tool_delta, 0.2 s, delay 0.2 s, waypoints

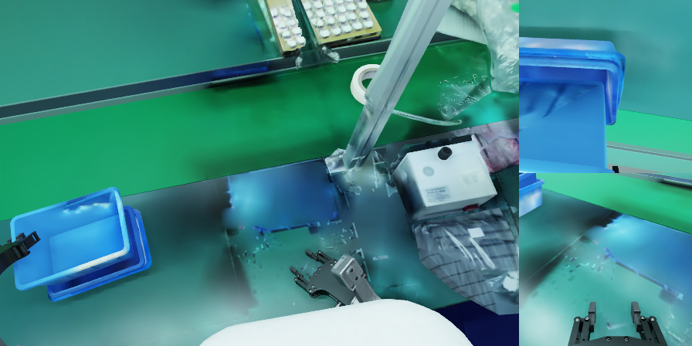R 97 813 180, -67 41 63, 69 0 73, 44. L -438 665 187, -11 72 69, -94 16 -31, 9. Camera 833, 0 90 44, 100 0 0

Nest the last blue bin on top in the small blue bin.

R500500500499500500501 L506501506499499501491
